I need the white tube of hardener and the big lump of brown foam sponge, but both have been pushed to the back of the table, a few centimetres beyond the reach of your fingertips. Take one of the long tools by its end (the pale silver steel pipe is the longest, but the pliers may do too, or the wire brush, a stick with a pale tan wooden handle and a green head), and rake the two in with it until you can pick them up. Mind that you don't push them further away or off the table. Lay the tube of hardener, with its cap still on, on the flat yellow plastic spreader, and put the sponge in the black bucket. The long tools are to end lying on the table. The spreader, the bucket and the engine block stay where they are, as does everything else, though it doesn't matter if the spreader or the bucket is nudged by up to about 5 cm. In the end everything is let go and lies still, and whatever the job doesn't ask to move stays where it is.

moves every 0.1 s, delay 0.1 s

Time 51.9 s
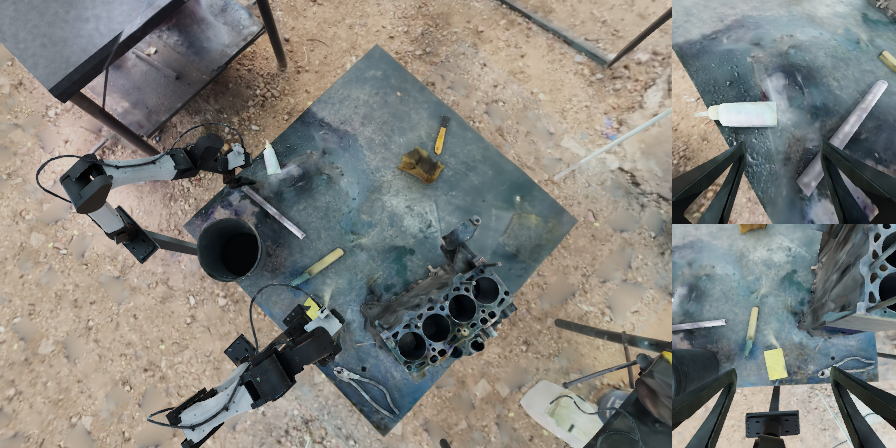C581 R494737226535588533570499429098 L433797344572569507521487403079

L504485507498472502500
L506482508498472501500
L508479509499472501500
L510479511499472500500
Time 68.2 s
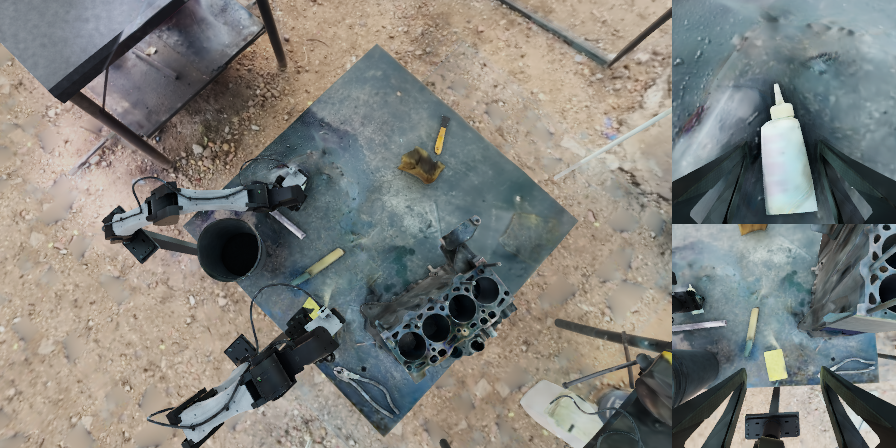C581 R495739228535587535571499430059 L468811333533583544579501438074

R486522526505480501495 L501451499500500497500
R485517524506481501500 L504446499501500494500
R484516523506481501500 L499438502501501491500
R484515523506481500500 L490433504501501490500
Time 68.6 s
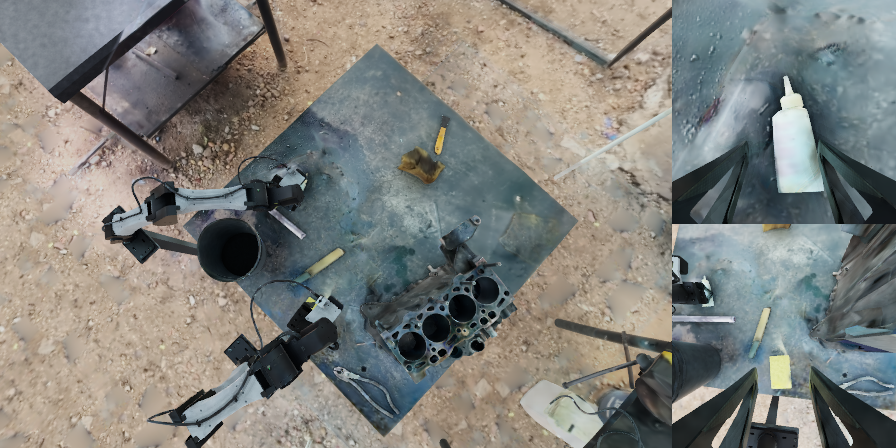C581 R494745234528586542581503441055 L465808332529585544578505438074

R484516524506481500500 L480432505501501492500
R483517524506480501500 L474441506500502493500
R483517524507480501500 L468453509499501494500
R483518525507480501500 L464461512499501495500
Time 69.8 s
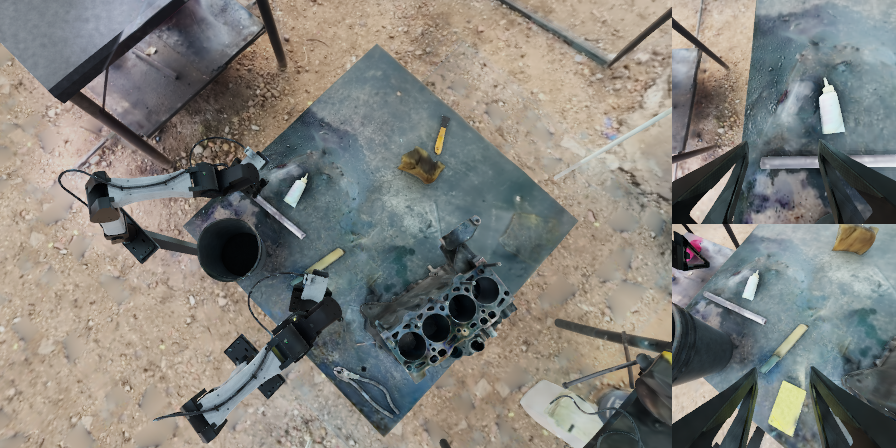C581 R487759252505578562598508482055 L439782337533584543576503435074

R487518517504485502500 L475470507499502495500
R486518516504485503500 L474469506499502495500
R486517519505484502500 L470472504499503496500
R484522523505481502500 L462471506499503497500
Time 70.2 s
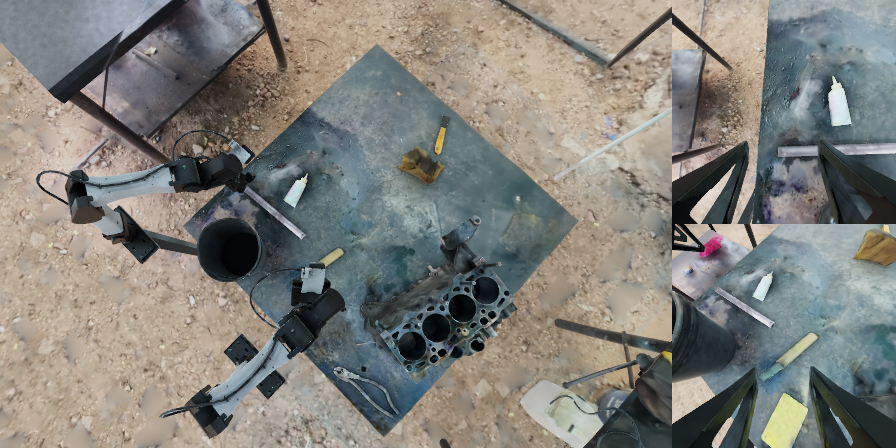C581 R485765259495575566600508498055 L428776340533585542575503434074

R485518516503486503500 L474473505499502496500
R485517516504485503500 L474472504499503495500
R486517519505484502500 L470475503499503496500
R484522522506481502500 L462472505499503497500
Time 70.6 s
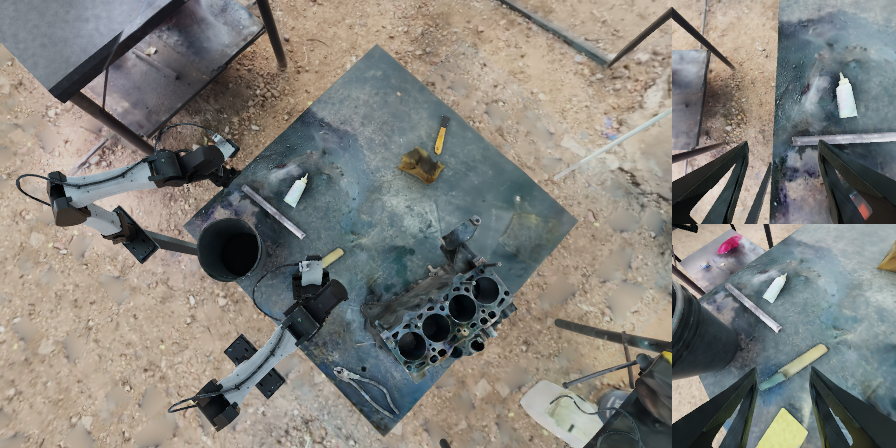C581 R483769263487573567599509510055 L420771342534585541575502434074

R486517515504486502500 L474474504500502496500
R485515515505485502500 L475474503500503496500
R485516518505484502500 L470477503499503497500
R484521522506481503500 L462474505499503497500
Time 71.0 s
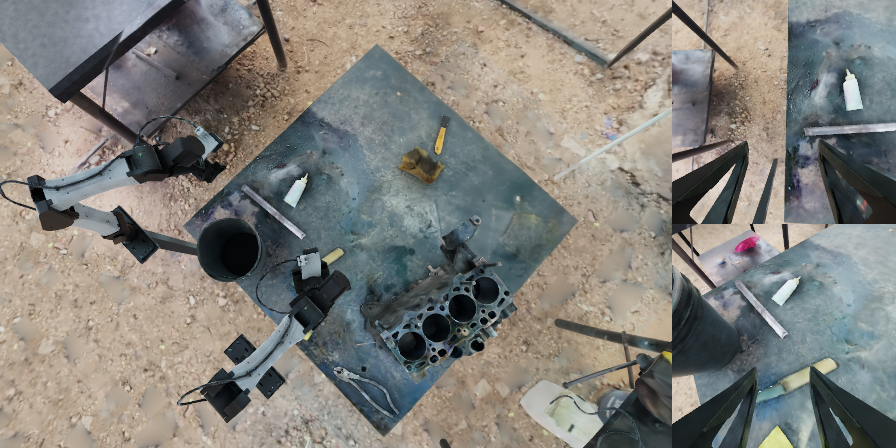C581 R480775269478571567597509523055 L410765345533585540574502433074

R488513517505486502500 L474476503500503495500
R490507519507485500500 L475476501500504495500
R491505523509484499500 L471479501499504497500
R489510527510482500500 L463476504499504497500
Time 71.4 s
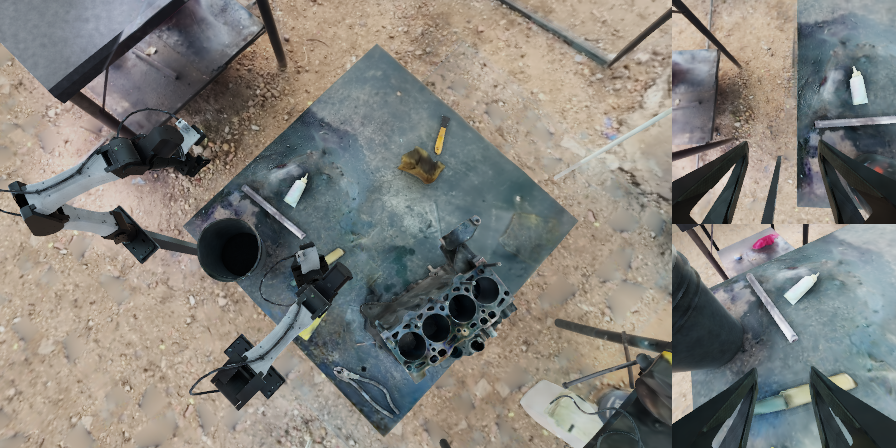C581 R477782273467569564593511536055 L399759347534585540574502433074

R491507520508486501500 L475477502500504496500
R490508523509483500500 L477476501501505495500
R489509528511481500500 L476475501500505495500
R488510525509482501500 L478474502501504495500
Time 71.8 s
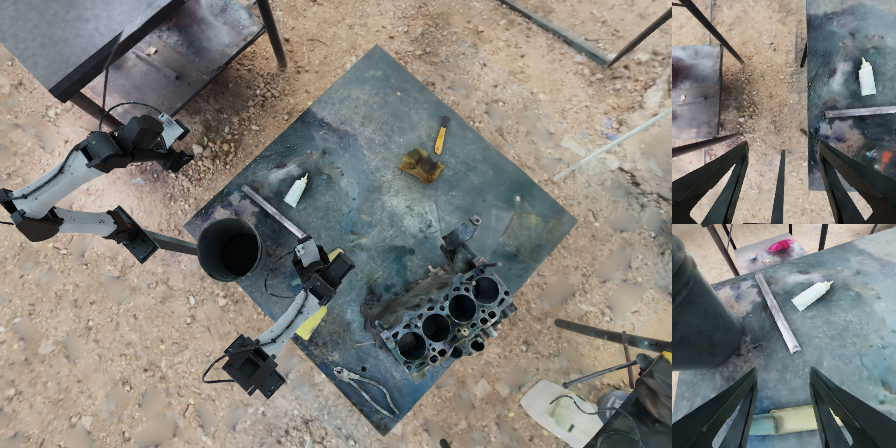C581 R476787279458566562586509550055 L388756349532587538573503432074

R486512522508483502500 L491474500503504493500
R489508522509484501500 L501478498503504493500
R489507522509484501500 L502481497502502493500
R489507518508486501500 L502482498502501494500
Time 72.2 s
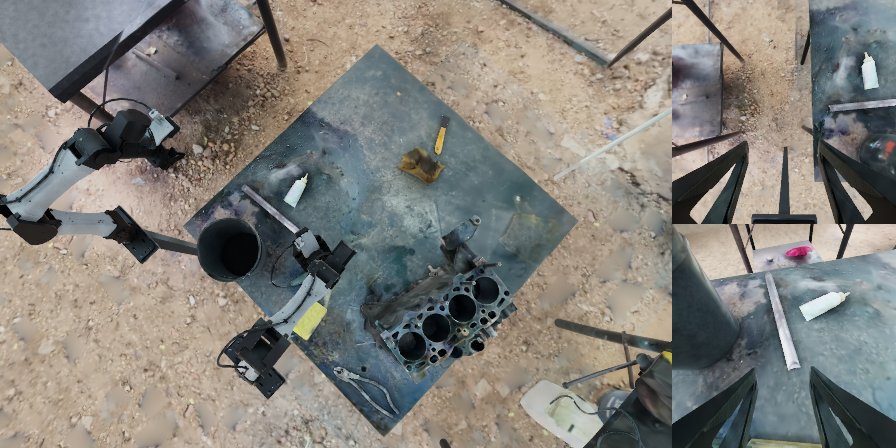C581 R473793286447562557576506564055 L384754350532587536572502430074

R491505515507488501500 L502482499502501494500
R492503513506490501500 L502482499503501493500
R493502513506491501500 L501485499502500494500
R492503512506492502500 L501489499502500496500
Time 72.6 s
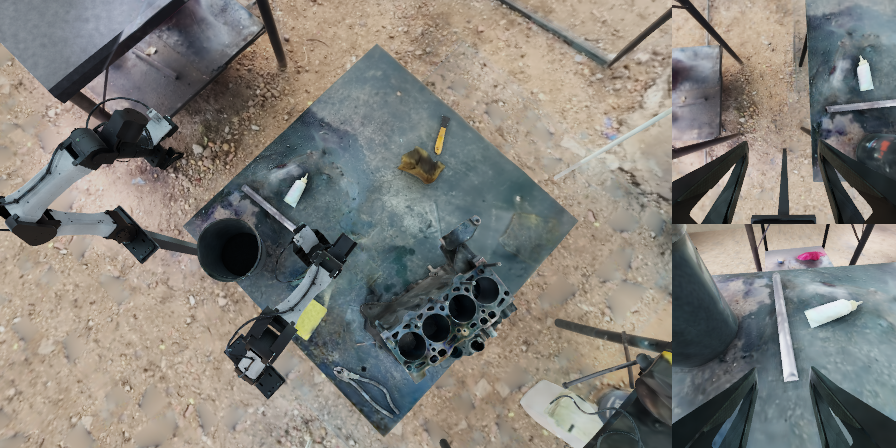C581 R472795289442561555571504571055 L384752349535586537571501430074

R492503511505492502500 L502495501
R492503510504492503500
R493502509504493502500
R494501508504495502500
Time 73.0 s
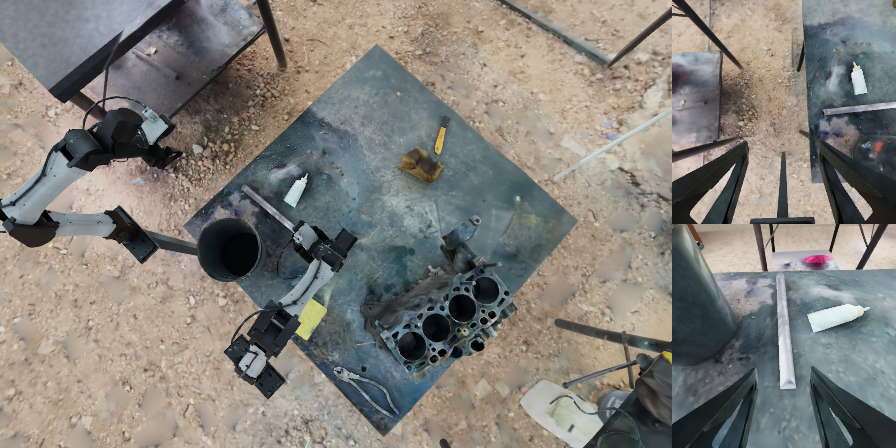C581 R471797292439560552566502575055 L384749349537585538571500430074

R494499506504497502500
R495498505503497502500
R495498504502498503500
R495498504502498502500
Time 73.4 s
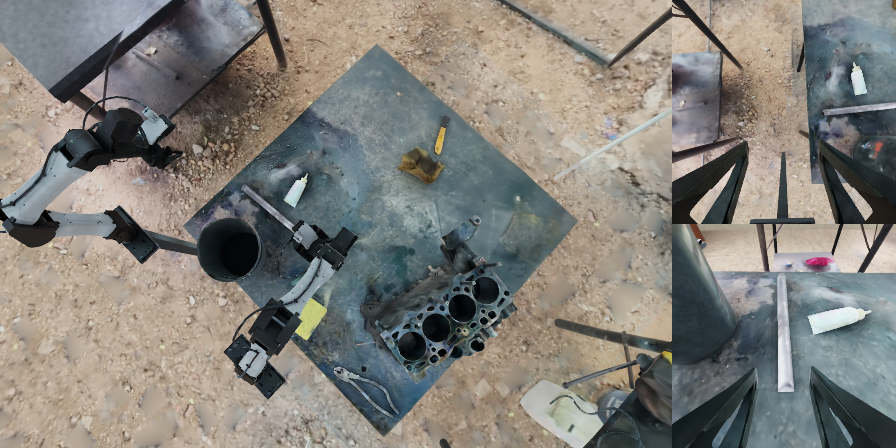C581 R471797292438559552565501576055 L385749349538584538571500430074

R495499504502498503500
R496499503502498502500
R497500502
hold
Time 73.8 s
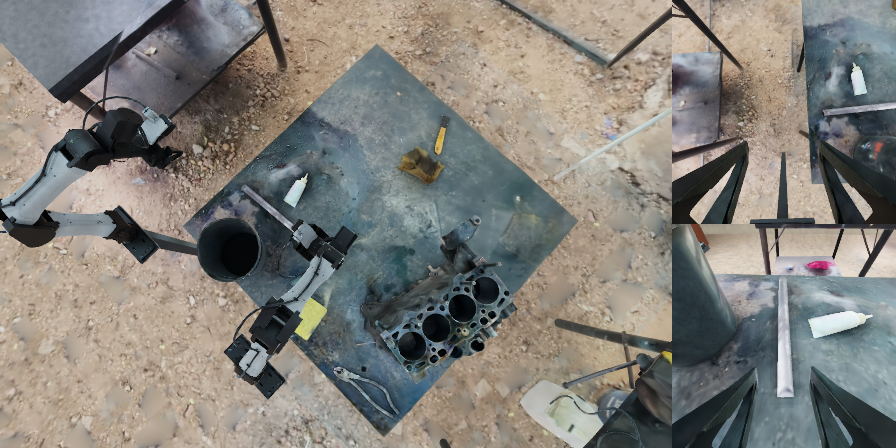C581 R470797293436557552564501577055 L385749349538584538571500430074

hold
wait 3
R500508500
R499515500
R499523500
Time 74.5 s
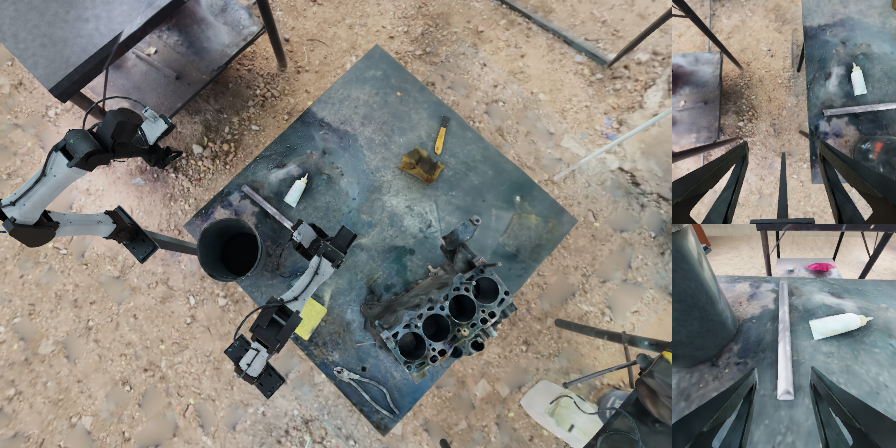C581 R470797293436557552563500578055 L385749349538584538571500430074

R498526498
R496526495497501501500
R495524494497501501500
R495520494497501501500
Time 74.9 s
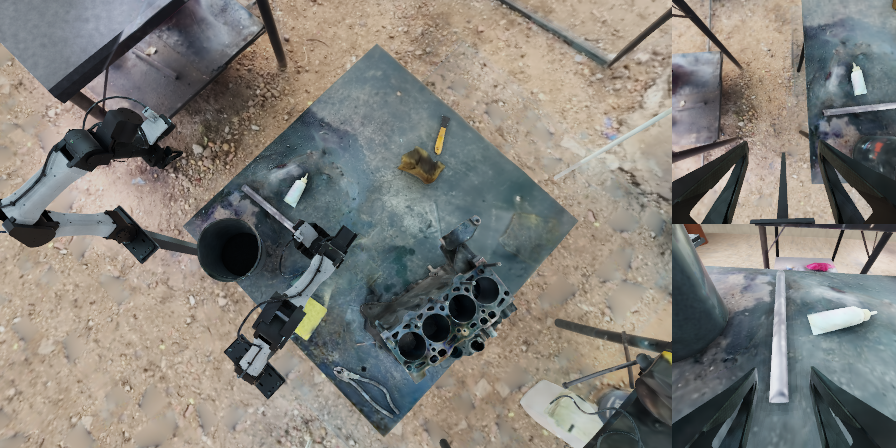C581 R470803295437556553563498578055 L385749350538584538571500430074

R495518494496501502500
R496518493496502502500
R496518494496502501500
R496518493496502502500
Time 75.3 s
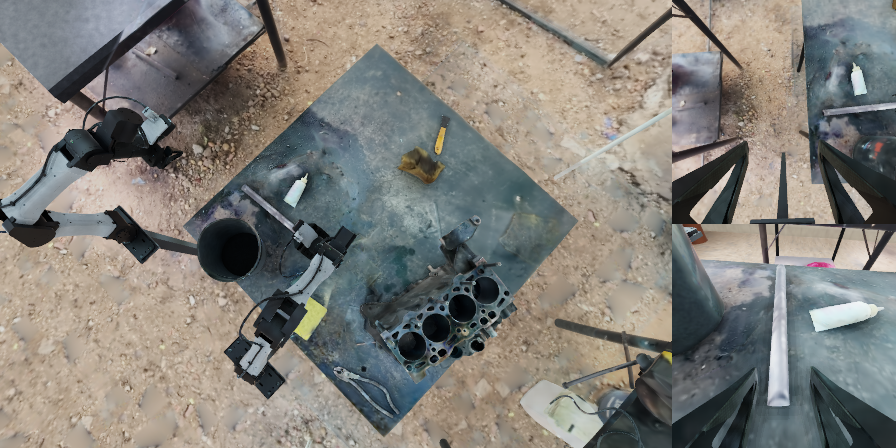C581 R470806295437556553563497578055 L385749349538584538571500430074

R496516493496502502500
R496514493495502502500
R497511493495502502500
R497509494496501502500
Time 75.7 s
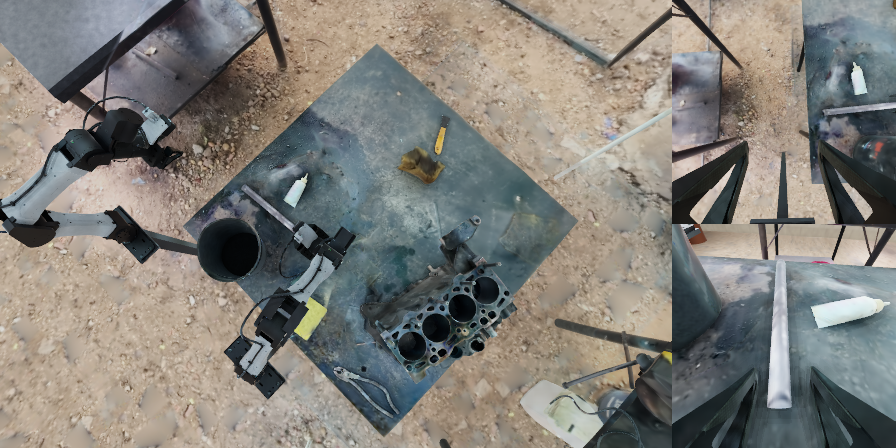C581 R470809295437556553563497578055 L385750349538585538571500430074

R497509494496501501500
R497508494497501501500
R497507494497501501500
R499504497
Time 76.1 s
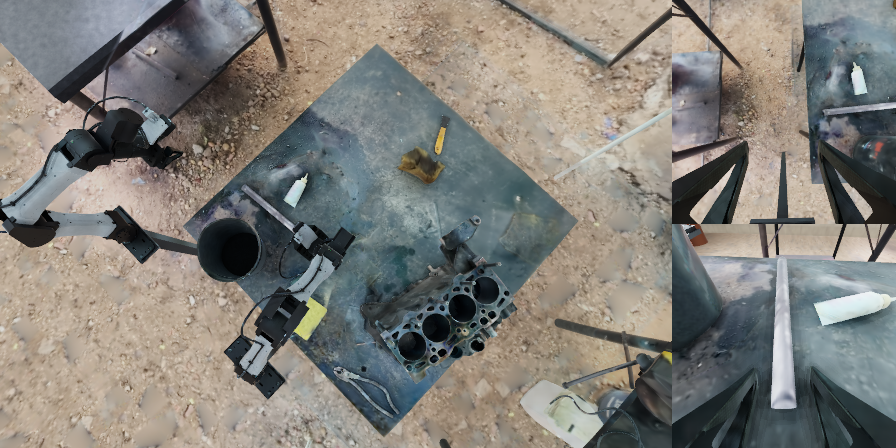C581 R469810294436557552563500577055 L385750349538585538571500430074

R501502499
hold
hold
hold
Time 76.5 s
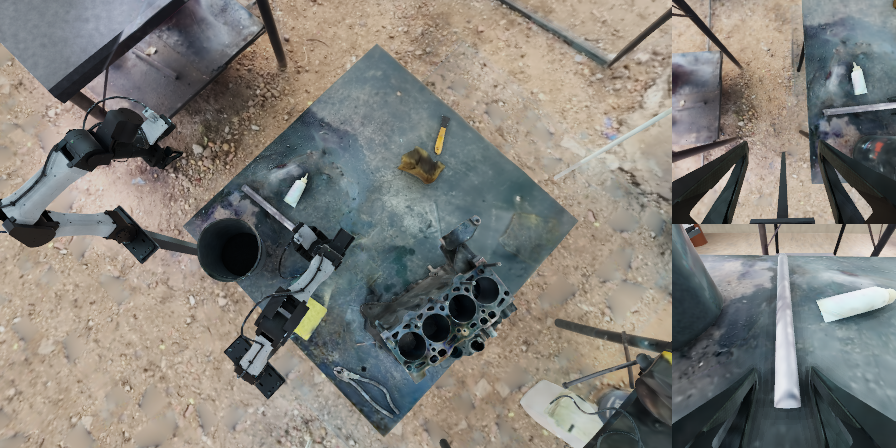C581 R469811293437557552564501577055 L385750349538585538571500430074

hold
R500500500500500500464
R500500500500500500464
R500500500500500500484
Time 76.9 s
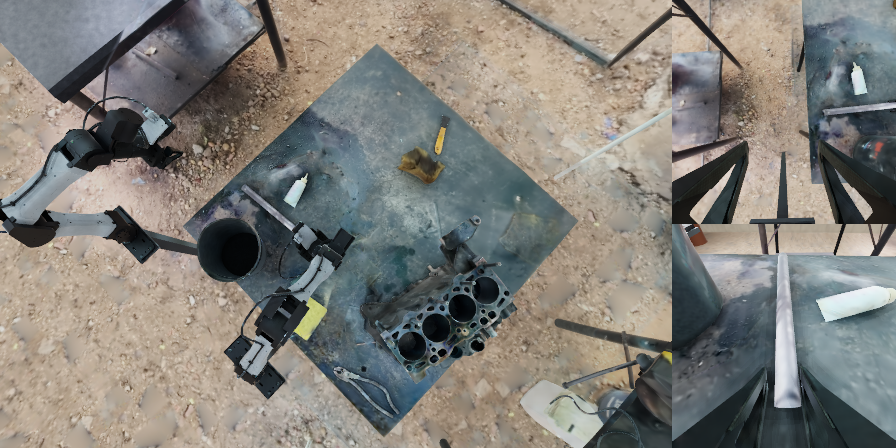C581 R469811293437557552564500577029 L385750349538585538571500430074

hold
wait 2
R498483501
R496467502501500501500
R494444506
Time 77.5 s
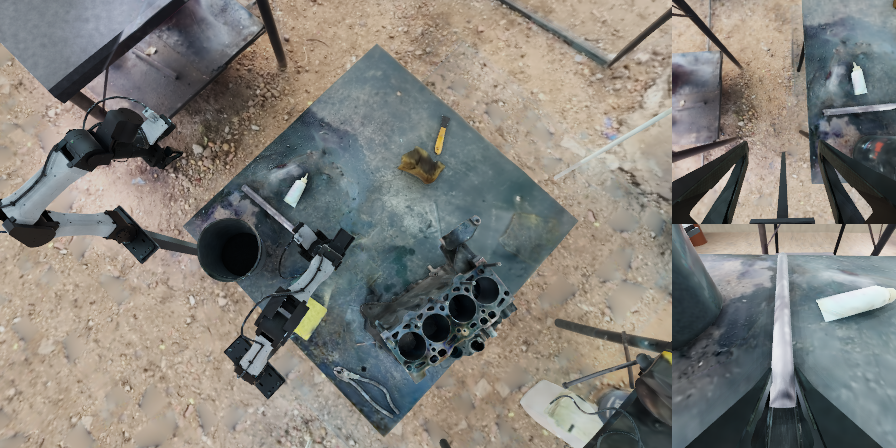C581 R468811293436557551564502577022 L385750349538585538571500430074

R493422513505499498500
R498426518509499496500
R514429509512500496500
R527436492511500499500
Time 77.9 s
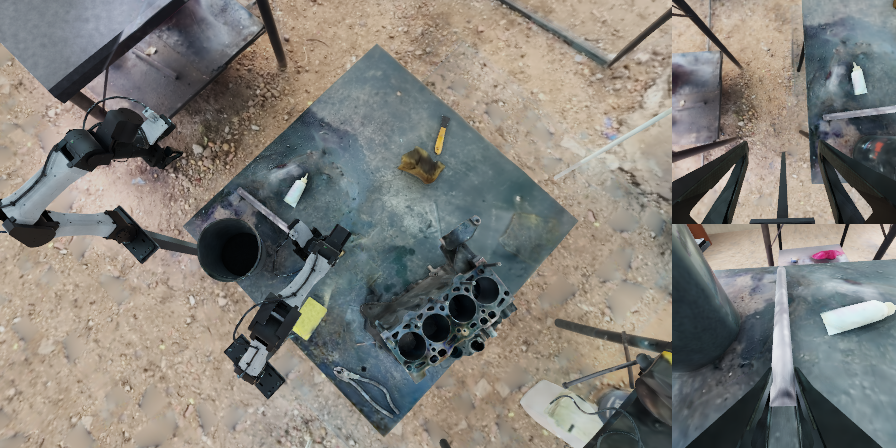C581 R466801292435560547563508577022 L385750349538585538571500430074

R537443486512501499500
R547446489517502497500
R546451490518503497500
R543441498519507499478
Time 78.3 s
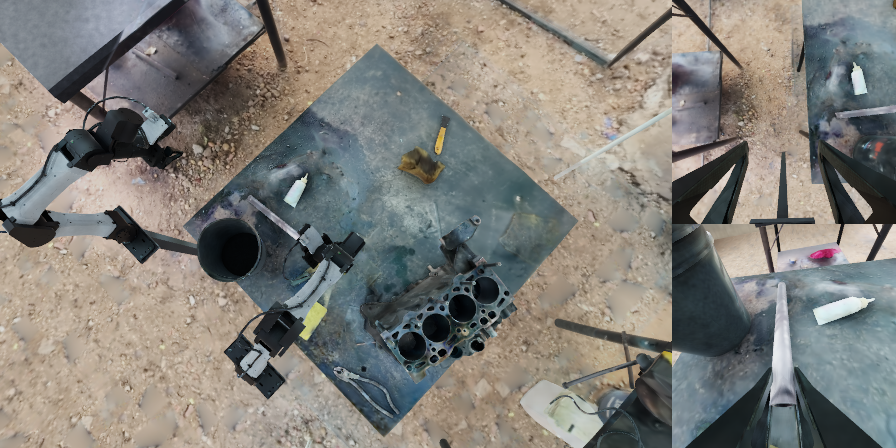C581 R476792285436560548566512574022 L385750349538585538571500430074

R543431505520512502478
R542428512520517503479
R540428514518521505490
R537432514515524504490
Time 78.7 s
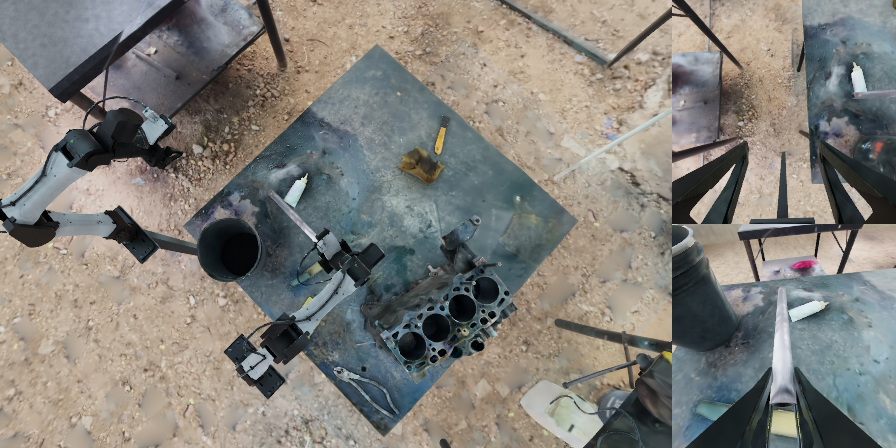C581 R490783284444557560575504566022 L385750349538585538571500430074

R533431511513525505490
R527435507510525507490
R525444504507525509490
R527451503505525509490
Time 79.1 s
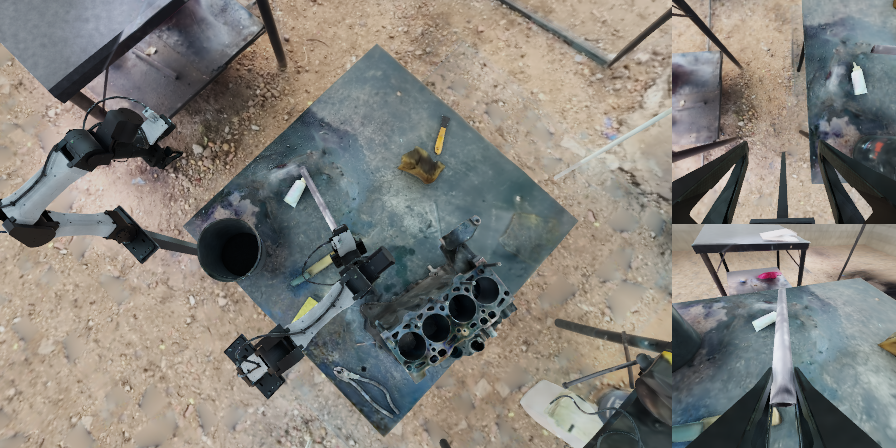C581 R504773290464552578589495544022 L385750349538585538571500430074

R529454502504526507490
R532453502505527505490
R533451501505527503490
R533449501506527502490
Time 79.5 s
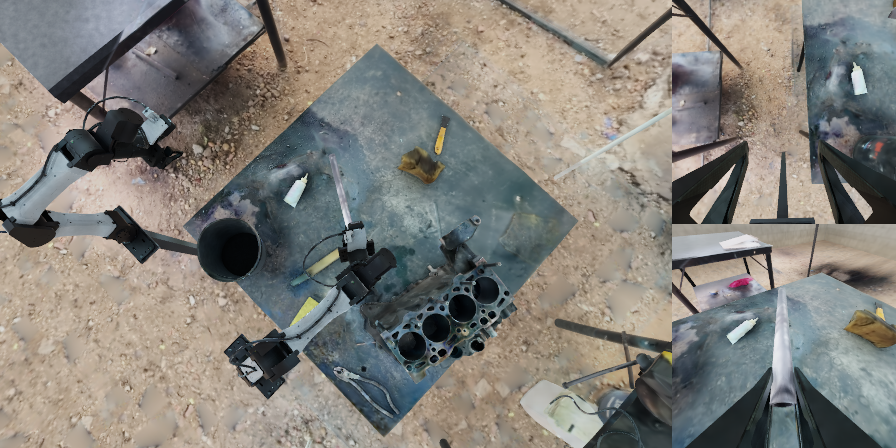C581 R514770293484551585598499519022 L385750349538585538571500430074

R535448501506527501490
R535448502506528500490
R537446503506528498490
R540441506507528495490
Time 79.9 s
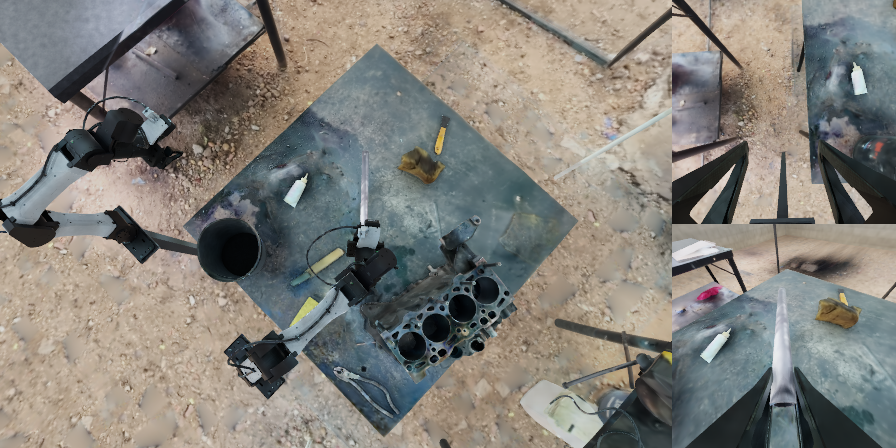C581 R525768294506553585599504491022 L385750349538585538571500430074

R542437510508528493490
R544439516508527492490
R546449519507527493490
R547466521505525496490
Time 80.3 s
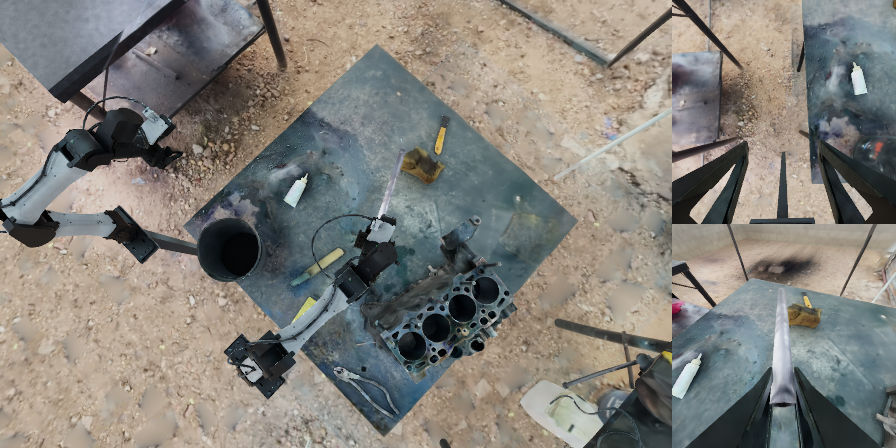C581 R538758298533551580592501461022 L385750349538585538571500430074

R543478520503522497490
R533477514503516496490
R524475513504511495490
R519469514505506494490
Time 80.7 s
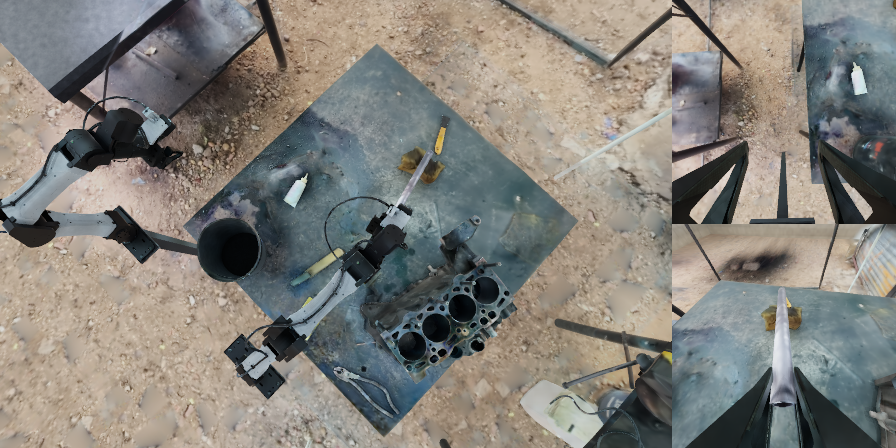C581 R548765303543557570584502446022 L385750349538585538571500430074

R517466516506504493490
R513467514506502493490
R510469512506502493490
R509469510506501493490
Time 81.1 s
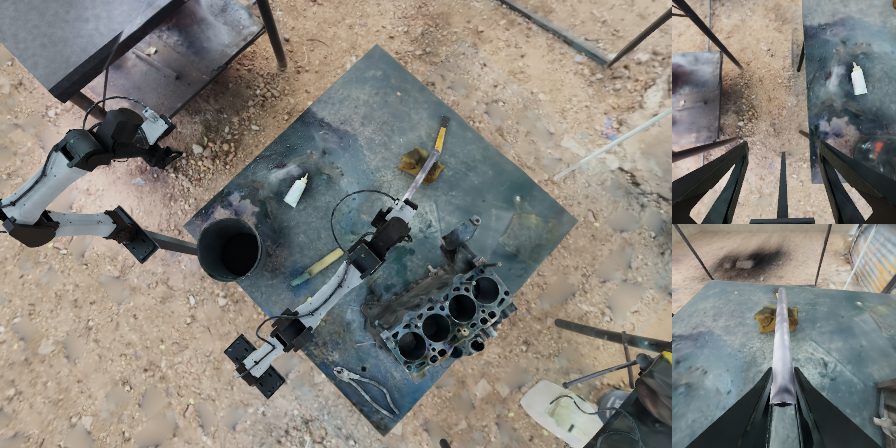C581 R552767306545557569583502444022 L385750349538585538571500430074

R509467510505501493490
R508466509505501494490
R508464508506501493490
R507464508506501493490
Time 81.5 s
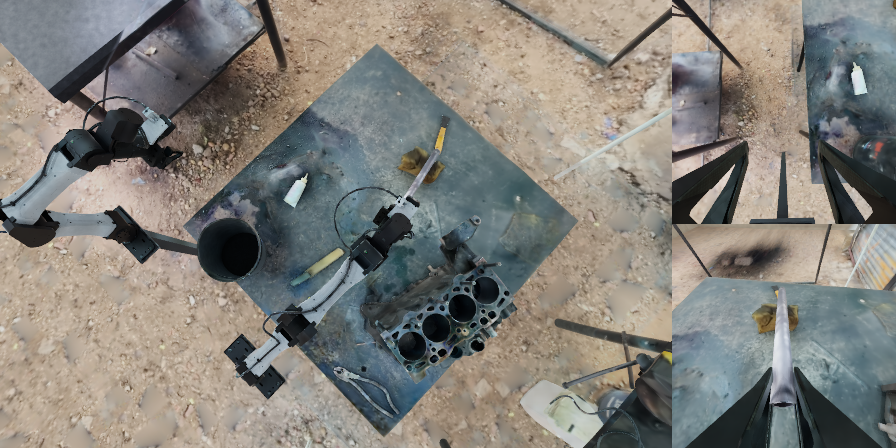C581 R553769308544559568583502444022 L385750349538585538571500430074

R507465508506501493490
R506464507506501493490
R504464505506501493490
R503463504506501493490
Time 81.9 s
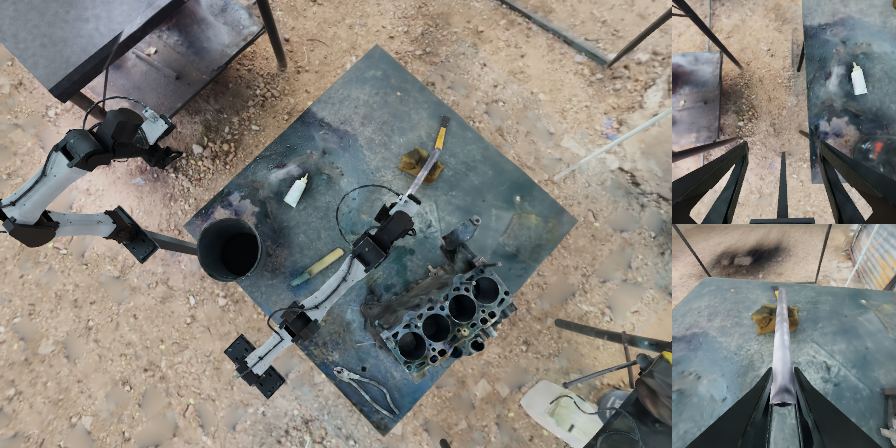C581 R554770310544559567583502444022 L385750349538585538571500430074

R503462503507501492490
R504462503507501492490
R503463502506501493490
R501467500505501495490
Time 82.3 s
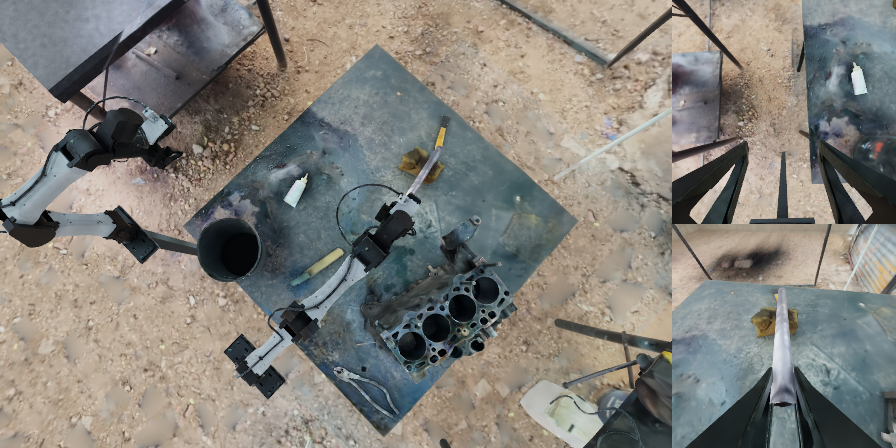C581 R555769311546557568583501444022 L385750349538585538571500430074

R501468500505500495490
R500472500504500496490
R500475500504500496490
R500478500503500496490
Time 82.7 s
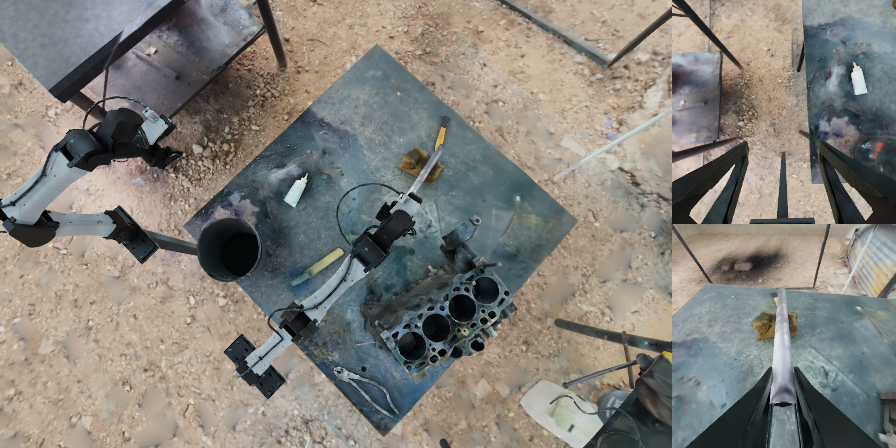C581 R555766311547555569582501443022 L385750349538585538571500430074

R499485499
R499490499
R499493499
R499496500
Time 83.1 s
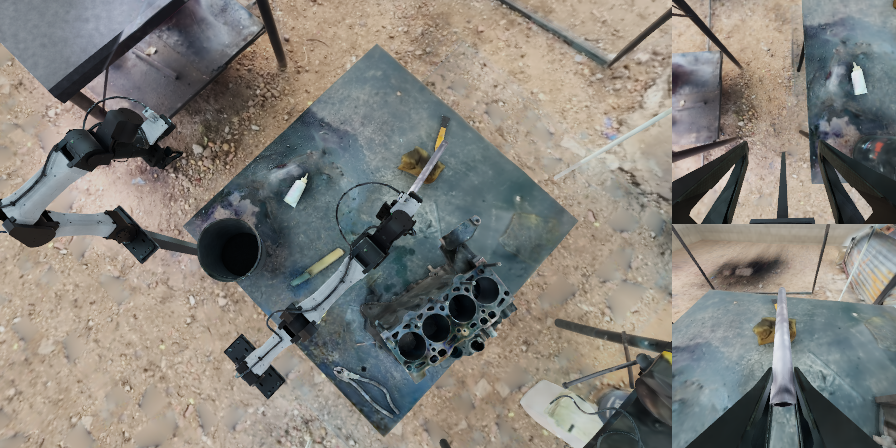C581 R555762311548553570582500443022 L385750349538585538571500430074

R500498500
hold
hold
R500502500
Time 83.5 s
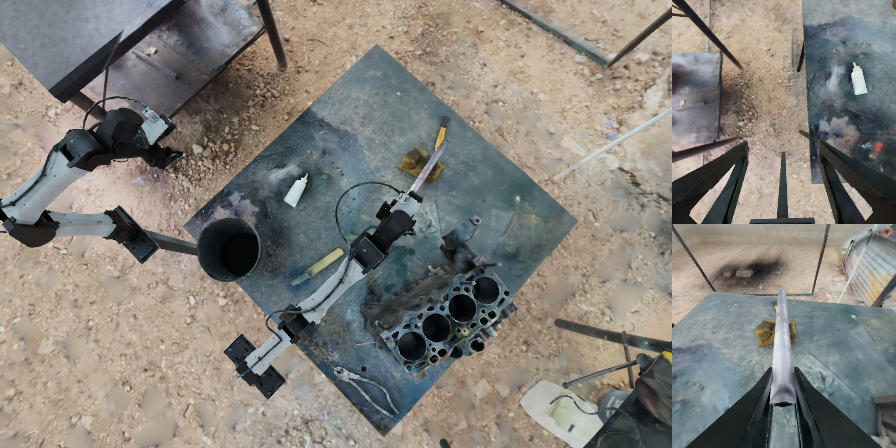C581 R555761311548552570582500443022 L385750349538585538571500430074

R500503500
R500503500
R500503500
R500503500
R500502500
R500502500
R500506501
R500510501499500501490
R500521502497500502490
R500532503495500504490
R501544503494500505490
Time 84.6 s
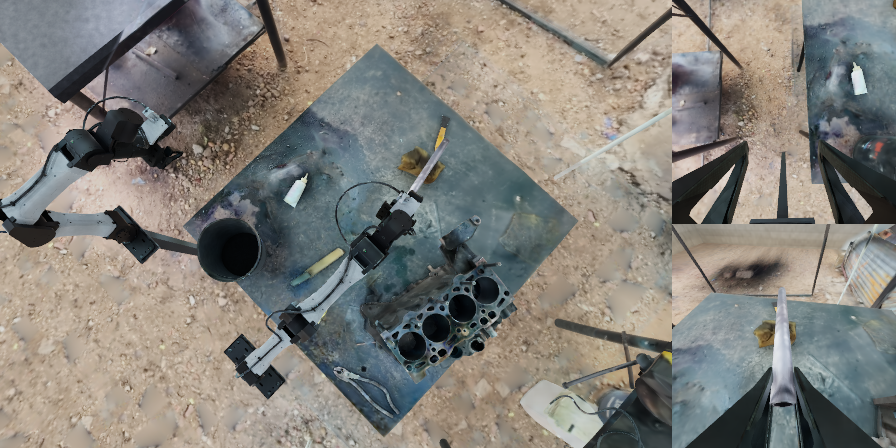C581 R555760311549552570582499443022 L385750349538585538571500430074

R502555504493500506490
R502559504492500507490
R503564503491501507490
R503566503491501508490
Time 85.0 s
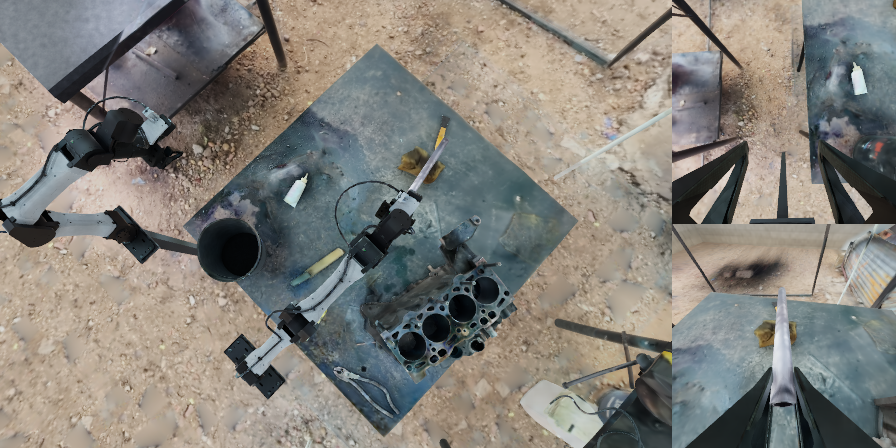C581 R555761312549552570582499443022 L385750349538585538571500430074

R502564502491500508490
R500558500491500508490
R498553499491500507490
R496544496491501507490
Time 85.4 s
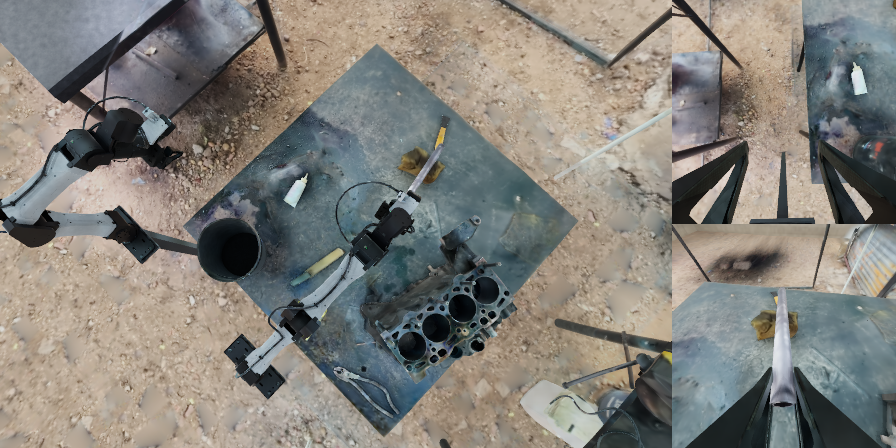C581 R555769312547557567582500443022 L385750349538585538571500430074

R493540493491501507490
R489537490490501508490
R485531487490502508490
R480517483491503507490
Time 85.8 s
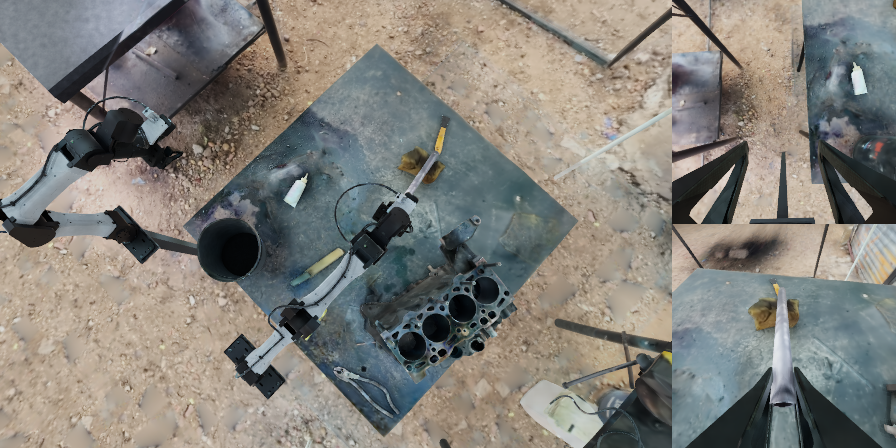C581 R553775310545563563582500442022 L385750349538585538571500430074

R476506480492504507490
R471508478492505508490
R469511477492506508490
R465514475492508508490
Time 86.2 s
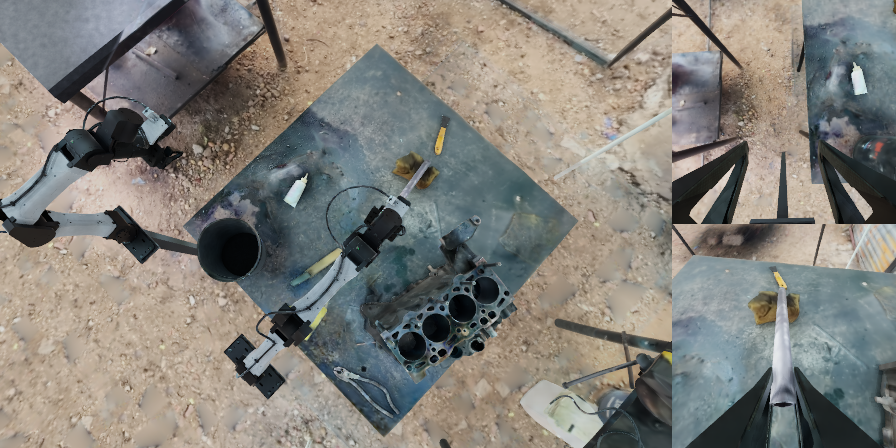C581 R545772305544568559581499441022 L385750349538585538571500430074

R463516475493510508490
R461518475493511508490
R461521476493512508490
R461522477494513508490
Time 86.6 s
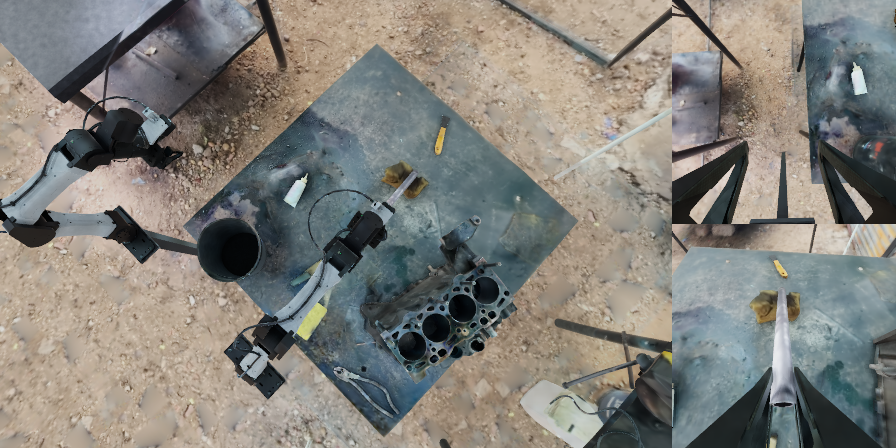C581 R533769299545572553577499436022 L385750349538585538571500430074

R461523477494514507490
R460524478494514507490
R460525478494515507490
R460526480494516507490
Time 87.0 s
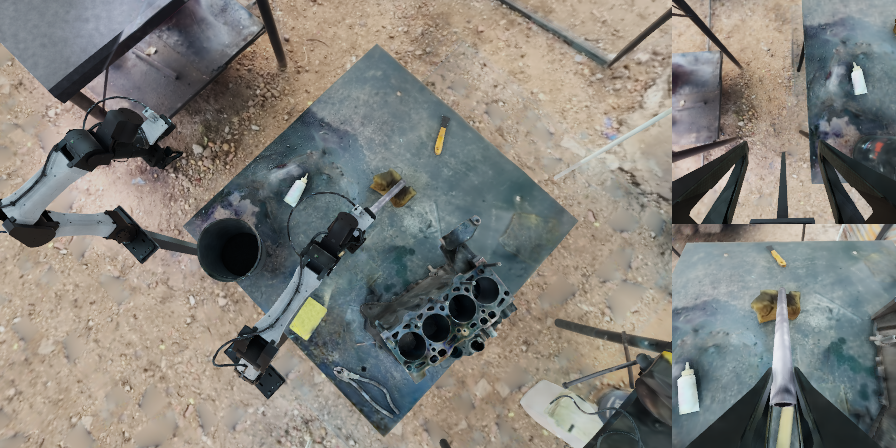C581 R519767295548574548571500429022 L385750349538585538571500430074

R460526479493516507490
R459527480493517507490
R459528480493517507490
R460529482492517507490
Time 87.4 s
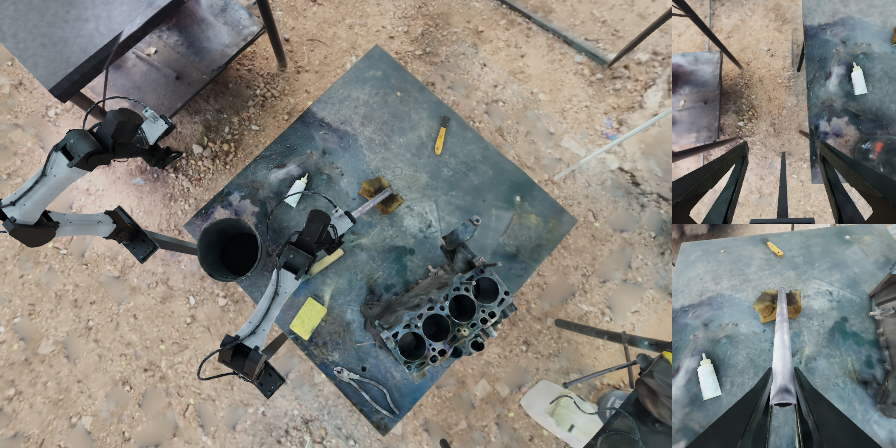C581 R505766293550575542562502422022 L385750349538585538571500430074

R462530483492517507490
R466531484492517506490
R469532486492516506490
R480532487492513505490
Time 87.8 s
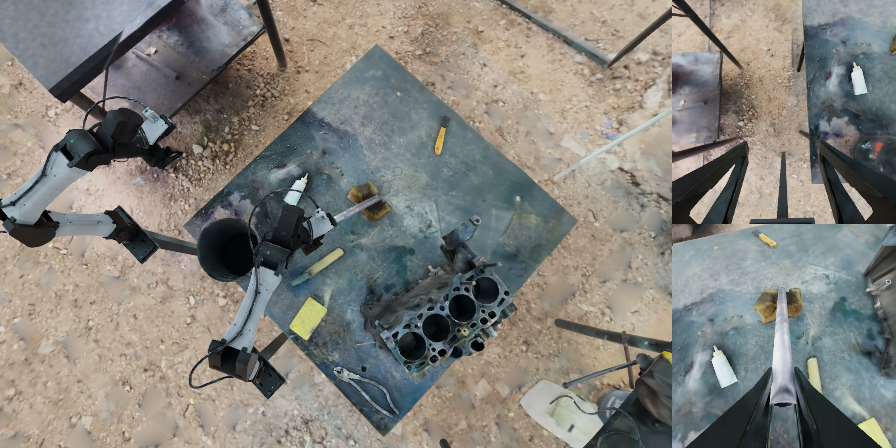C581 R491765292553577535551504414022 L385750349538585538571500430074

R483531488493511505490
R483530489492509505490
R484530489491508505490
R485530490491507505490
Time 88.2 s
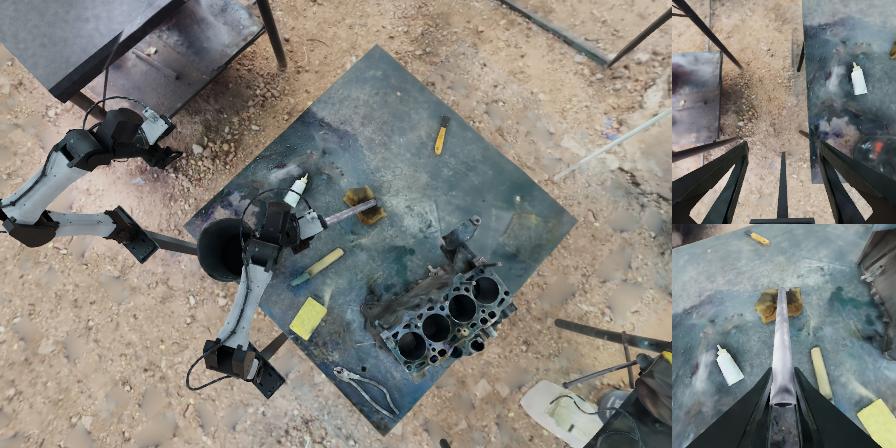C581 R487765291555577532545505411022 L385750349538585538571500430074

R487531492491507505490
R487532493491506505490
R489532494491505504490
R490534494490505504490
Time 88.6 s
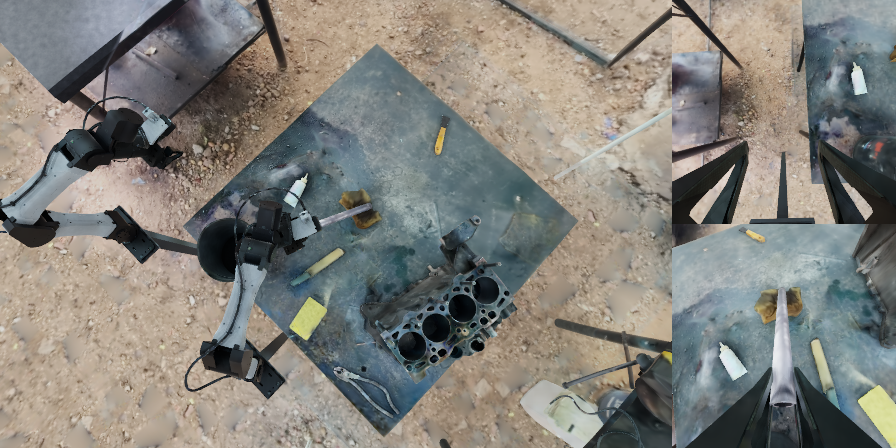C581 R483764291555578530541506409022 L385750349538585538571500430074

R490534495490505504490
R490534496490505504490
R494535496490504503490
R497536496490503503490
